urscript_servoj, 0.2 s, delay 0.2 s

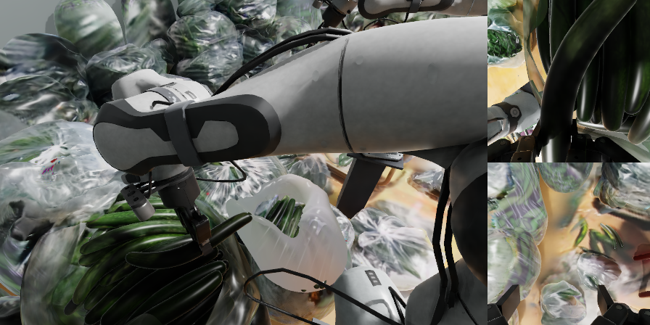R joints -5 -64 -7 -162 -2 127 -10, 351 -534 900, 49 0 -87, 0 -100 0, 88. L joints 29 -14 -42 -125 0 88 -70, 357 406 814, -39 24 -89, 77 -45 -46, 33. Camera 166 634 1332, 28 -66 -70, -92 -38 0
servoj([-0.0891, -1.1165, -0.1153, -2.8216, -0.0303, 2.2142, -0.1699]) # right
rq_move(0) # right
servoj([0.5025, -0.2506, -0.7290, -2.1822, -0.0013, 1.5358, -1.2290]) # left
rq_move(160) # left

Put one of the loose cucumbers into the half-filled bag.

servoj([0.2708, -0.5450, -0.7799, -2.3278, -0.2020, 1.5319, -1.1896]) # left
rq_move(255) # left
